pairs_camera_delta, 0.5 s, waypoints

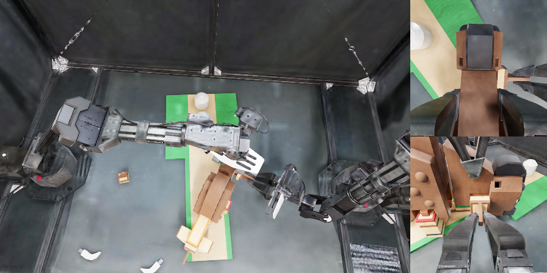R 131 123 804, -84 -32 43, 50 -77 39, 5. L 72 76 767, 7 30 95, 87 44 -20, 39. Camera 867, 1 -44 -90

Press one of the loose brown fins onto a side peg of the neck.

R: position x=-4 y=-1 z=+1 rotation rx=-0.2 ry=-0.1 rz=+0.1 grip=-5 | L: position x=+0 y=-1 z=+1 rotation rx=+0.0 ry=-0.2 rz=-0.1 grip=-39
